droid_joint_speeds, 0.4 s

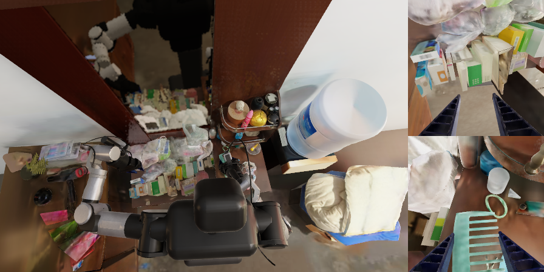R joints 7 -23 30 -130 3 63 -70, 338 -123 65, 68 20 -70, 30 -96 2, 60. L joints -16 77 -5 -94 94 98 69, 274 382 172, -12 -28 -95, 17 -95 26, 46. Camera 73 16 1331, 32 -1 -95, -6 -100 -1

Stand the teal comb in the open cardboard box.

[-0.26, 0.12, -0.05, -0.05, -0.18, 0.67, -0.02, 0.61, 0.00, 0.00, 0.04, -0.09, 0.08, 0.01, -0.11, 0.57]
